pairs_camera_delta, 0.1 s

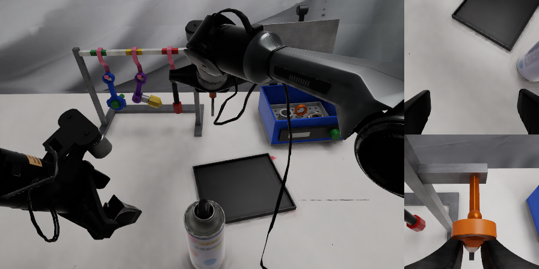R 24 -107 587, 6 9 99, 100 2 -6, 16. L -134 95 412, 45 31 84, 71 45 -54, 83. Camera 480, -5 -73 -68

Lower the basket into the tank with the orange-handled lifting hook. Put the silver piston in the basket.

R: position x=+1 y=-5 z=+4 rotation rx=+0.1 ry=+0.0 rz=+0.0 grip=-16 | L: position x=+0 y=+0 z=+0 rotation rx=+0.0 ry=+0.0 rz=-0.1 grip=+1
